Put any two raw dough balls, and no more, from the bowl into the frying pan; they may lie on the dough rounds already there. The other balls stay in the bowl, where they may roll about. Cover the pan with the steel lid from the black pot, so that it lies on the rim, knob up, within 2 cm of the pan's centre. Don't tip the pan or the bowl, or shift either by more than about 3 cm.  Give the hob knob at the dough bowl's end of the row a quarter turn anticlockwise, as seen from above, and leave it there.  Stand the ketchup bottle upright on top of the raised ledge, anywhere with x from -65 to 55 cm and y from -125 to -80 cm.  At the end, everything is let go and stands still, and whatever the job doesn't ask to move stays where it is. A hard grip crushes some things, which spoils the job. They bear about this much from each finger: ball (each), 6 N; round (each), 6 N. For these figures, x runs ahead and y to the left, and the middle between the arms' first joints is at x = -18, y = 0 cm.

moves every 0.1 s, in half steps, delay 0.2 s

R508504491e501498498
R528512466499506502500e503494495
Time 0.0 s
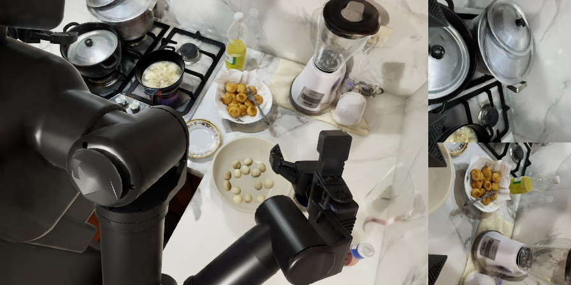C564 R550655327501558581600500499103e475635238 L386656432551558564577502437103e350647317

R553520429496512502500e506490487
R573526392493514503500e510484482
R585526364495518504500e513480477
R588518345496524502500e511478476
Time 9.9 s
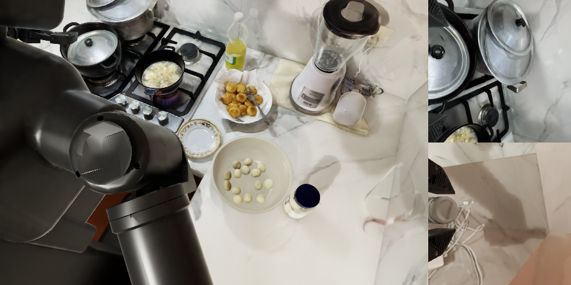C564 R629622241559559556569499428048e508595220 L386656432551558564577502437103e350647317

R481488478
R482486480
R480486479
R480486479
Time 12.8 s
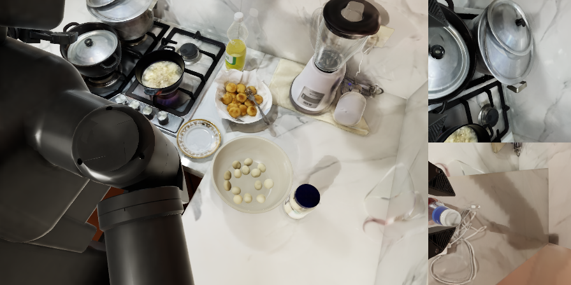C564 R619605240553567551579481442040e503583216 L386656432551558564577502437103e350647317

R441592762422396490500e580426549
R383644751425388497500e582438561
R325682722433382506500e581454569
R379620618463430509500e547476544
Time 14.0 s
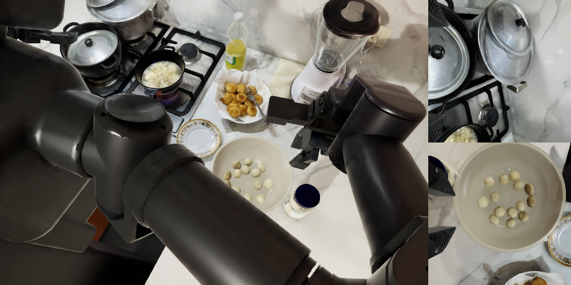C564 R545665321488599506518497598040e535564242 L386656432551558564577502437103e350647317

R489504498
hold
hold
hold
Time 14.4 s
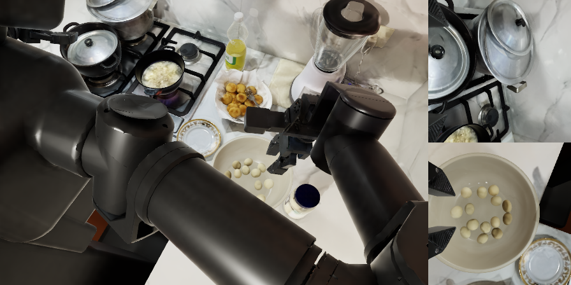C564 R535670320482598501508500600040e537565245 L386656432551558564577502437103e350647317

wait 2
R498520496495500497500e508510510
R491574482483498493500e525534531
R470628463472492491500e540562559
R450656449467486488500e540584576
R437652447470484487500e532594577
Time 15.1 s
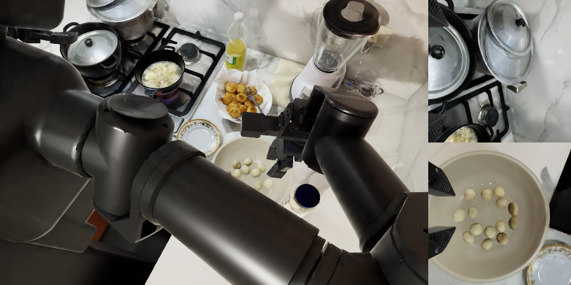C564 R535683317490599491506509599040e541572251 L386656432551558564577502437103e350647317

R433622457478484490500e520584567
R450574471487488494500e508556542
R472530484494496498500e502524516
R491508492
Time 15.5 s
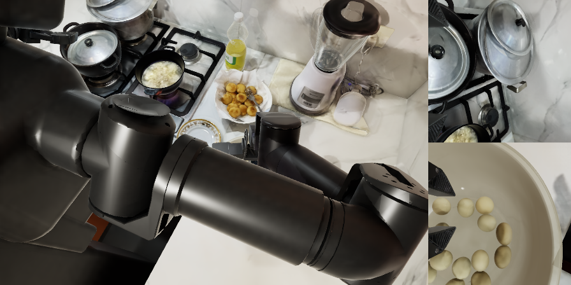C564 R526706310500597477498523597040e546586262 L386656432551558564577502437103e350647317

R498500496
hold
hold
hold
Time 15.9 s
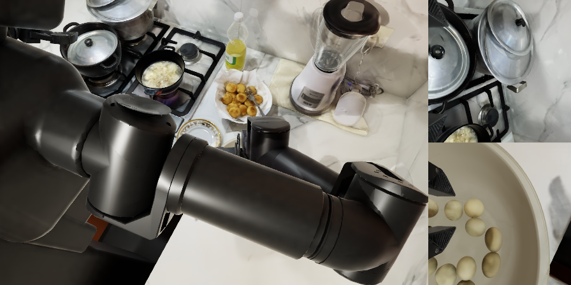C564 R524709309501597475498525597040e546589264 L386656432551558564577502437103e350647317

hold
R501510496
R500520493
R500522493
R497520493
R498520496
R498516496
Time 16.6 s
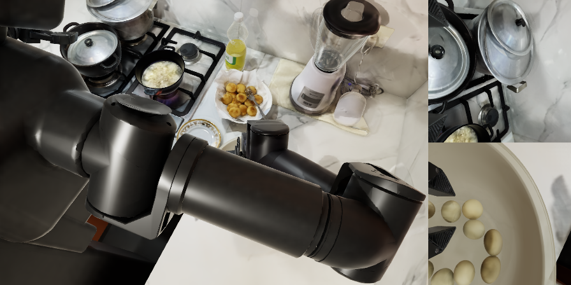C564 R524712308501597475498525597040e546590265 L386656432551558564577502437103e350647317

R499512497500500500495
R498510496502500501495
R497508498502500501495
R498506496499500502495
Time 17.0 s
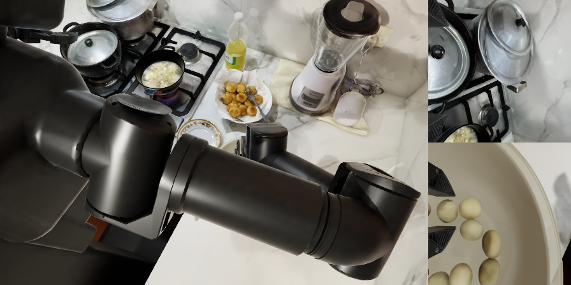C564 R524714307501597476498524597038e546591265 L386656432551558564577502437103e350647317

R499506497500500500495
R498506499500500500495
R498504499500500500495
R497502501499500502495
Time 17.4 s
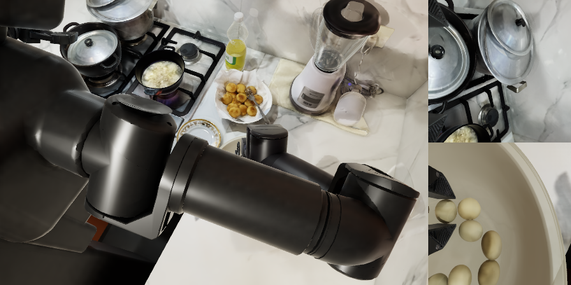C564 R524715307501597476498524597032e546591265 L386656432551558564577502437103e350647317

hold
hold
R499500502
R499498502
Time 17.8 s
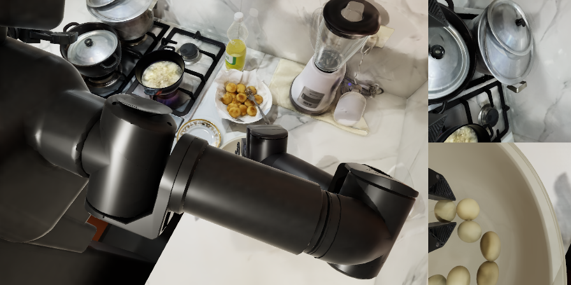C564 R524716306500597475498525597028e546591265 L386656432551558564577502437103e350647317

R499486504
R500476507
R502470508
R502472508
R501484506
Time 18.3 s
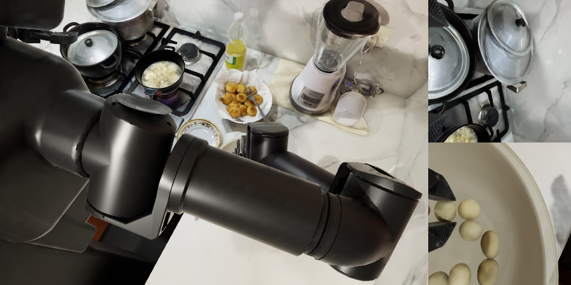C564 R524712307500597475498525597028e546590265 L386656432551558564577502437103e350647317

R502494504
hold
hold
hold
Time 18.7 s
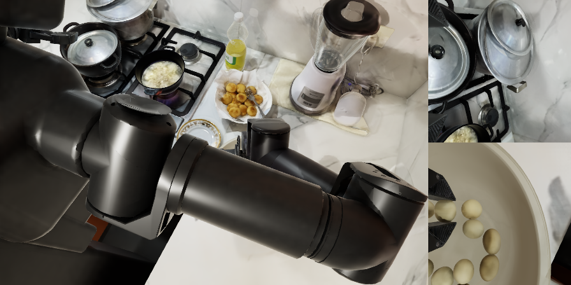C564 R524710308500597475498525597028e546589264 L386656432551558564577502437103e350647317

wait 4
R490476525503502502500e502496501
R467418584510506510500e504486508
R440350638518506517500e507476512
R424306647523500520500e508470513
R426312609519494518500e504470508
R453370562513494509500e502480504
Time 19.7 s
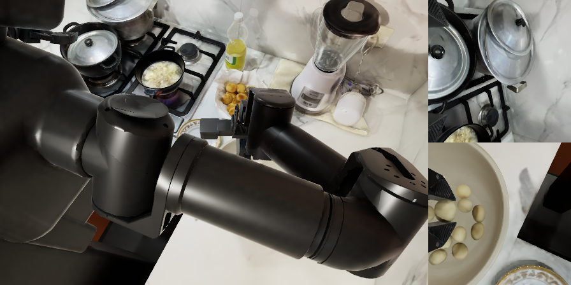C564 R514689324489597480499520598028e547585265 L386656432551558564577502437103e350647317

R484444528509496501500e502492501
R498488506
hold
hold
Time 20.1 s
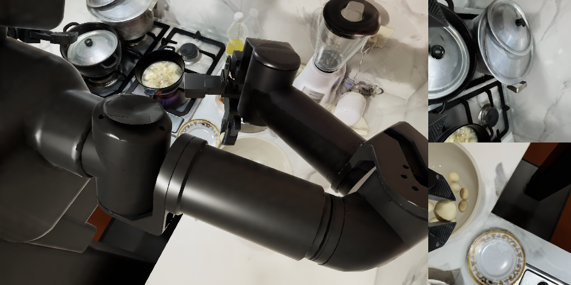C564 R505667335483598488495512599028e547582266 L386656432551558564577502437103e350647317

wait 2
R496504509501502503500e501504506
R486508534505506506500e504512522
R474516570511512512500e507524543
R460522601515516517500e508536563
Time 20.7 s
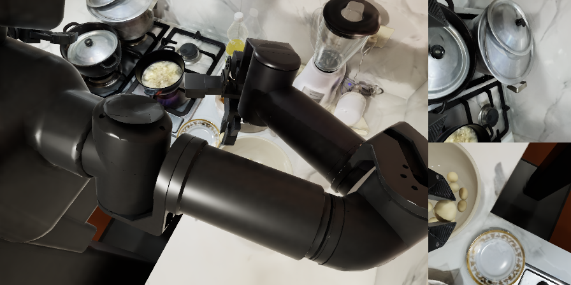C564 R504668337482598488496511599028e548583268 L386656432551558564577502437103e350647317

R451526629518522520500e504546583
R436528648519526522500e498554600
R427528658516528523500e488558610
R418528664514532522500e475560619
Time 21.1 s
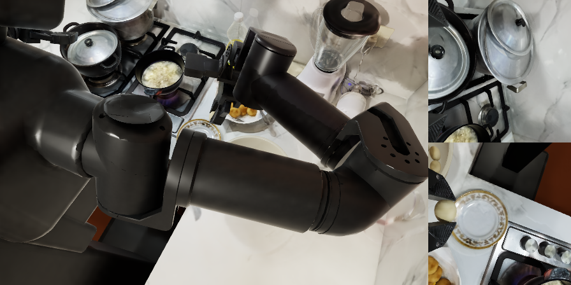C564 R494673363467594506513498599028e548591284 L386656432551558564577502437103e350647317

R412528662513534521500e461558621
R404528652509534518500e451554619
R400528637506534516500e439550615
R397528616501530513500e430544607
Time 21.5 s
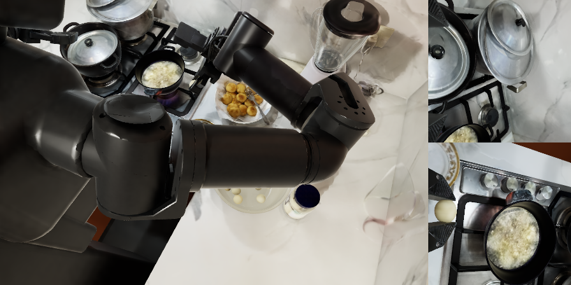C564 R479678393458588522535493593028e542601304 L386656432551558564577502437103e350647317

R400528594499526509500e423536595
R402524574496522507500e424530584
R409520552494518505500e426522570
R424516538494516501500e437516554
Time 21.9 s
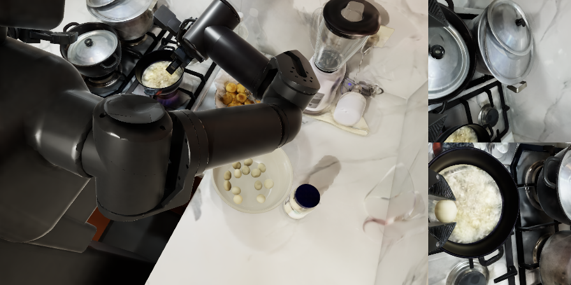C564 R459684416457584533555496583028e529610325 L386656432551558564577502437103e350647317

R444512522496510499500e450510538
R463506511497504501500e471506521
R487502505e487502508
hold
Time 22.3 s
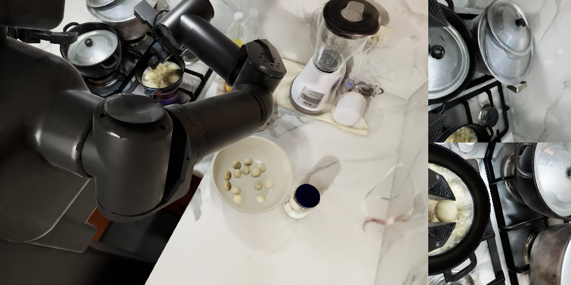C564 R446687422459585534563499578028e517613335 L386656432551558564577502437103e350647317

hold
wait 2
R498512499
R501524498
R502532497
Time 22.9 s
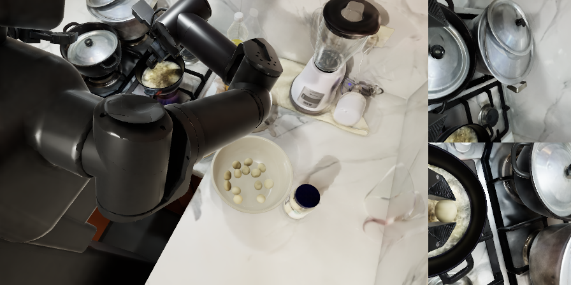C564 R445688423459585534563499577028e516613336 L386656432551558564577502437103e350647317

R501532496
R498532496
R498532496
R498532496
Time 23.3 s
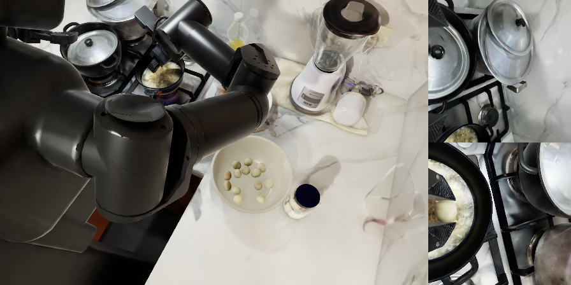C564 R445694423459585534564499577028e515615335 L386656432551558564577502437103e350647317

R499530497
R498518496499500502512
R498508496499500502512
R499490497500500500510
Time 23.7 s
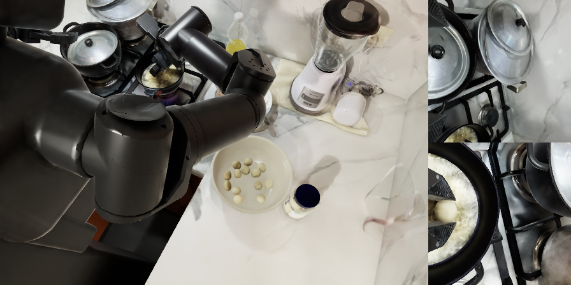C564 R445698423459585534564499577029e514617335 L386656432551558564577502437103e350647317

R501476498
R502466504
R504466505
R502470504
